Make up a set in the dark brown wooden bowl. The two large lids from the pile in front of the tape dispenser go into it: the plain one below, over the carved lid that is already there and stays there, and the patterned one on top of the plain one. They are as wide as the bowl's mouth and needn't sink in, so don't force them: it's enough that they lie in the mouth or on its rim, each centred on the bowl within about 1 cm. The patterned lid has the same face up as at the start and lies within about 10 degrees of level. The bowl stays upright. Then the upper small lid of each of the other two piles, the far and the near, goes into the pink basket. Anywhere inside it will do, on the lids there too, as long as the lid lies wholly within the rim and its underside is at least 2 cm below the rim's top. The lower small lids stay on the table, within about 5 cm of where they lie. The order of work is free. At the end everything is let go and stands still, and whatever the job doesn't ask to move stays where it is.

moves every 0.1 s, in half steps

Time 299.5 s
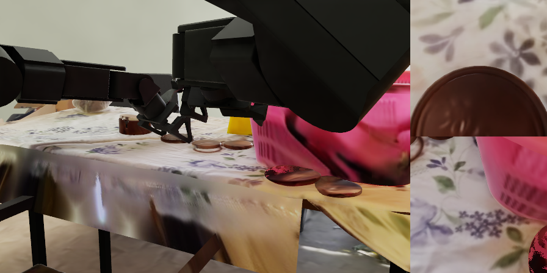C512 R513534447526565571594500466099e535495348 L483559527548576543567500426100e395511465

L501500498500500500460
L501500498500500500460
L500500500498500499460
L500500500498500499460
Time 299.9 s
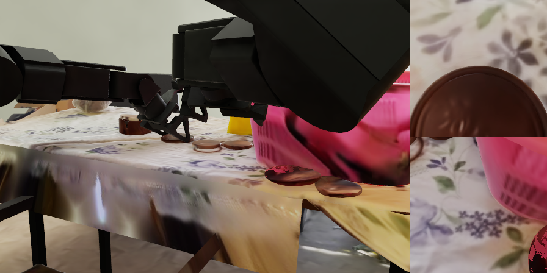C512 R513534447526565571594500466099e535495348 L483559527548576543567499426082e395511465

L500500500500500500460
L497500501500498500460
L494480498
L491460495
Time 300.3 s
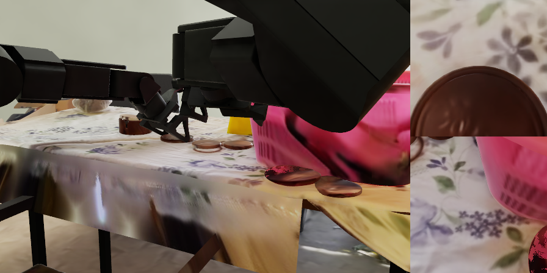C512 R513534447526565571594500466099e535495348 L483558526547578542567499426082e394511465

L477432493503502497490
L458414493
L425416505505502497490
L412416511
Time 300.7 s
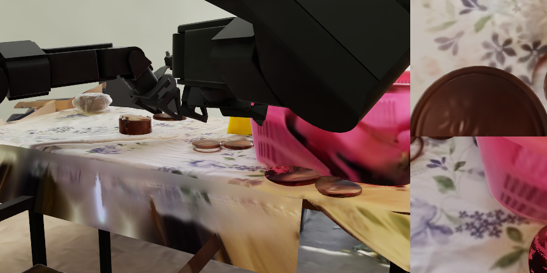C512 R513534447526565571594500466099e535495348 L477543523548578540565499424082e386513466

L410428523505500497490
L419446524506502496490
L422462525504500499490
L417480534502500501490
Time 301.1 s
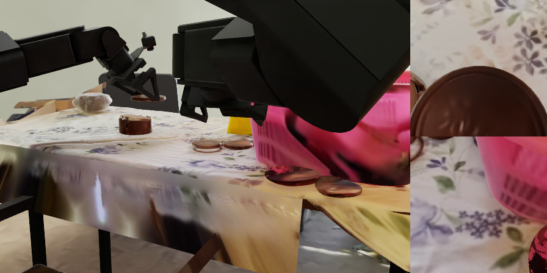C512 R513534447526565571594500466099e535495348 L464533527551577539562498422082e374512468

L421486544
L416494551502498501490
L433510558
L444528568501498503490
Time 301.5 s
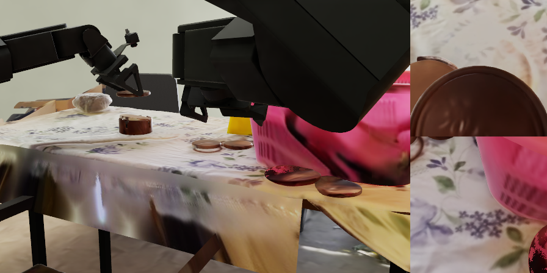C512 R513534447526565571594500466099e535495348 L455533534554575538559498420082e366509470

L452536569
L459516554501494504490
L476516543
L493522535
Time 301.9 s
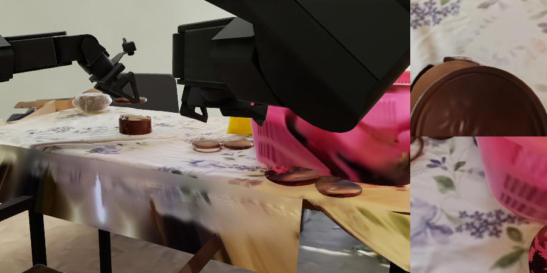C512 R513534447526565571594500466099e535495348 L452538543553575539560498420082e366506474

L495522536
L500520525
L503516511
L506514508
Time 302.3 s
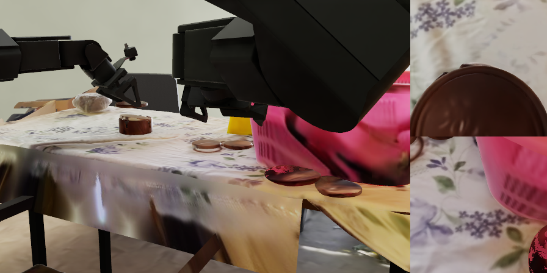C512 R513534447526565571594500466099e535495348 L452541547552576539561499421082e368504476

L506510508
L507508511
L508506509
L506508508
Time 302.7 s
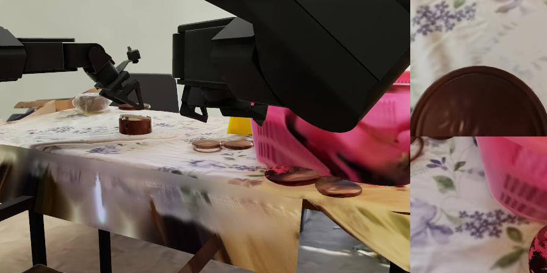C512 R513534447526565571594500466099e535495348 L453543548552576539561499421082e370503477

L506510508
L504508506
L501504503
hold
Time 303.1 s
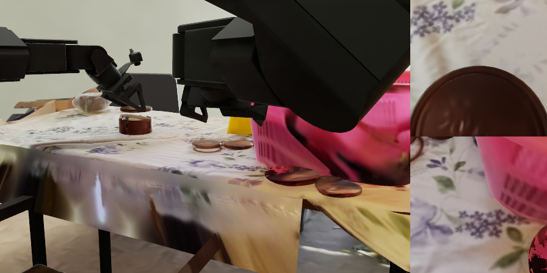C512 R513534447526565571594500466099e535495348 L454544549552576539561498421082e372502478

hold
hold
hold
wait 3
L497504501
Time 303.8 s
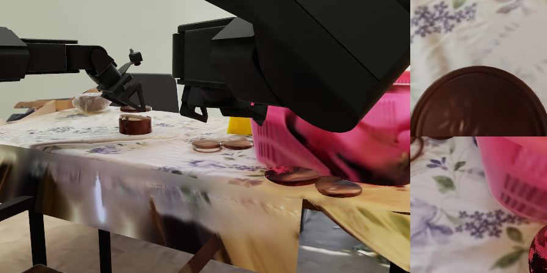C512 R513534447526565571594500466099e535495348 L454544549552576539561499421082e372502478

L497510501
L496516501
L496518501
L498516499
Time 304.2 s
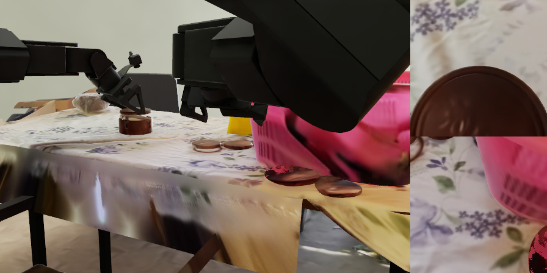C512 R513534447526565571594500466099e535495348 L454546550552576540561499421081e372502478

L499514497
L501512498
L499516497
L497516495
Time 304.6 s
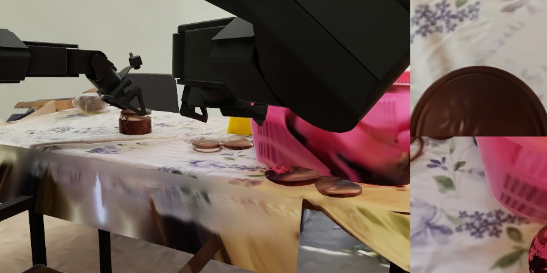C512 R513534447526565571594500466099e535495348 L454547550552575540561499421081e372502478

L496514494
L496514494
L496514494
L496514494
L496514494
L496514494
L497512495
L497508497
L497508497
L497508497
L499506497
L499506497
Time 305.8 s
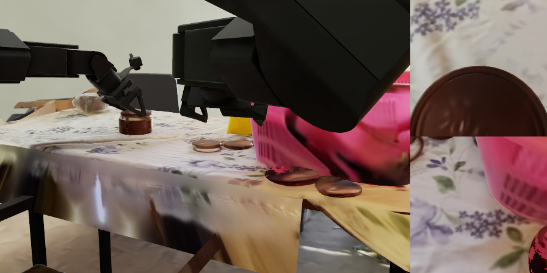C512 R513534447526565571594500466099e535495348 L454547550552575540561499421081e372502478

L499504497
L499502497
hold
L499502497500502500520
L499502497500502500520
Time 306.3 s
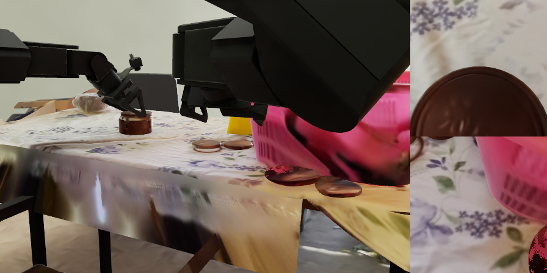C512 R513534447526565571594500466099e535495348 L454548550552576539561499421090e373502478

L498502499500500500518
L499494502
L500494500
L502492501
L502492501
L498476499
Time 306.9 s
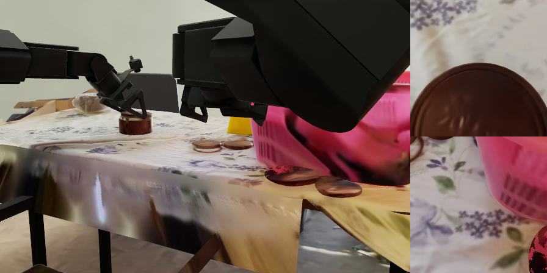C512 R513534447526565571594500466099e535495348 L454549549551577538561499421100e372502478

L495462496
L486436491
L475418488504500495500
L456428492506498494500
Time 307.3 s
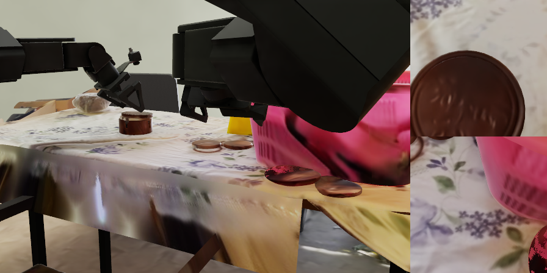C512 R513534447526565571594500466099e535495348 L452542545551578536560498420100e369504476

L453446495508498494500
L459464489506500496500
L467468491506498496500
L473468500506498496500
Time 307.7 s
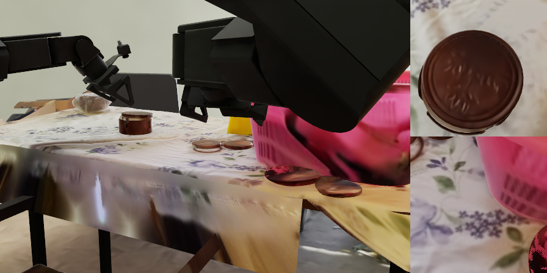C512 R513534447526565571594500466099e535495348 L447539541551578537560499420100e362506473

L475470500505498497500
L474474502
L474476502
L472478501
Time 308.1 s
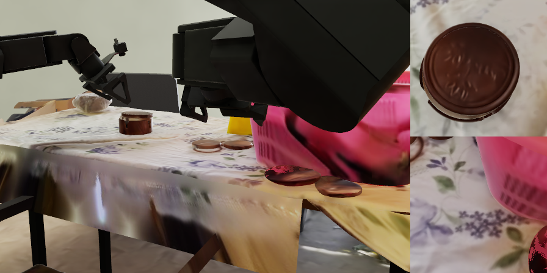C512 R513534447526565571594500466099e535495348 L445538540551578537560499420100e360506472

L472478501
L474478502
L479476506
L482478509
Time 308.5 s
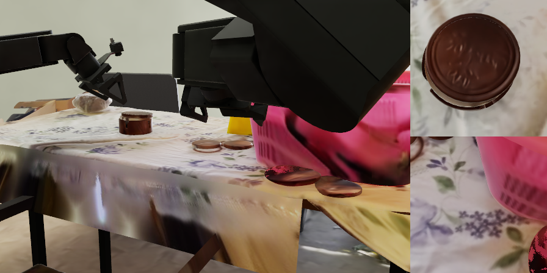C512 R513534447526565571594500466099e535495348 L443537538551578537560499420100e358507471

L484478510
L484480510
L484480510
L484480510
L484480510
L484480510
L489486509
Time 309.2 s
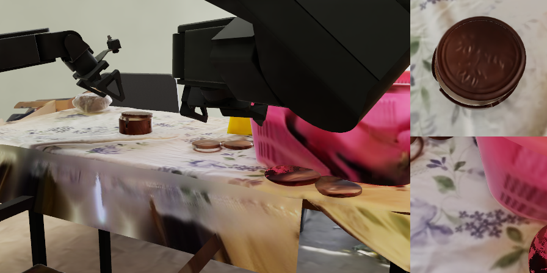C512 R513534447526565571594500466099e535495348 L442535540551577539561500420100e357506471

L497492503
hold
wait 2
L500496500
hold
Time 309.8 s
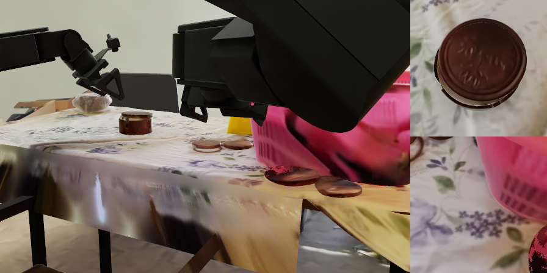C512 R513534447526565571594500466099e535495348 L442535540551576539561500420100e357506471

hold
hold
hold
hold
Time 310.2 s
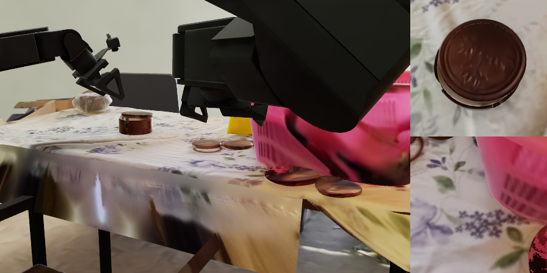C512 R513534447526565571594500466099e535495348 L442535540552576539561500420100e357506471

hold
hold
hold
hold
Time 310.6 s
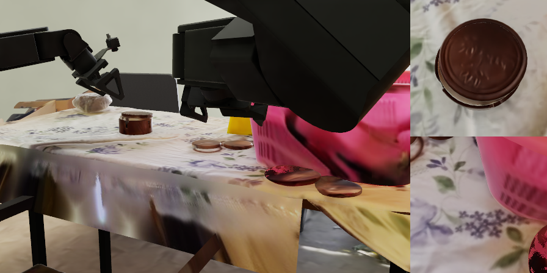C512 R513534447526565571594500466099e535495348 L441535540552576539561500420100e357506471

hold
hold
hold
hold
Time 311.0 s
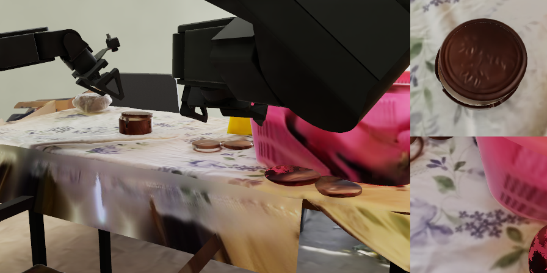C512 R513534447526565571594500466099e535495348 L441535540552576539561500420100e357506471

done
